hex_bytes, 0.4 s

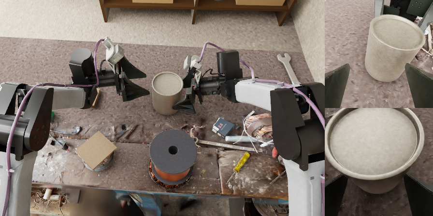R 46 658 479, -95 29 13, 15 5 99, 87. L -63 619 506, 99 3 16, 16 -20 -97, 86. Camera 715, 0 84 55, 100 0 0

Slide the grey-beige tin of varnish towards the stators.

7FC7F88078008008000007F7802800800800800000
